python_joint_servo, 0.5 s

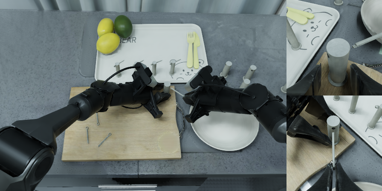R joints 16 92 -62 47 36 -70, 371 -100 77, 43 55 -72, 79 -61 1, 3. L joints -26 113 -74 -89 31 109, 414 -35 38, 39 -76 -52, -89 -46 0, 31. Camera 5 11 705, 51 2 -86, 3 -100 -1
right.servo_j([0.280, 1.602, -1.077, 0.823, 0.622, -1.228])
right.gripper.move(0.003)
left.servo_j([-0.456, 1.974, -1.283, -1.562, 0.544, 1.909])
left.gripper.move(0.031)

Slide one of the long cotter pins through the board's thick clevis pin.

right.gripper.move(0.000)
left.servo_j([-0.456, 1.981, -1.282, -1.574, 0.544, 1.927])
left.gripper.move(0.000)
